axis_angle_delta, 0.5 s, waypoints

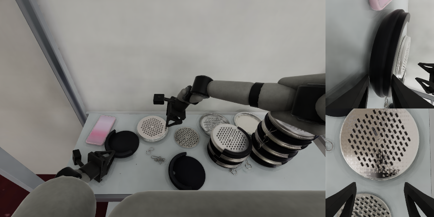R 533 23 80, 2 41 -91, 100 -6 0, 62. L 390 253 21, 79 -45 -42, 37 -20 91, 28. Base. Camera 65 63 618, 71 -2 -71, -1 -100 2

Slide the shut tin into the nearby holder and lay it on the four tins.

right position: 1.2 -1.4 -4.9; rotation: -0.69 -0.02 0.72 12.7; gripper: 7.0
left position: 0.0 0.0 0.0; rotation: -0.44 -0.20 0.87 0.1; gripper: 0.0
base: 0.0 0.0 0.0
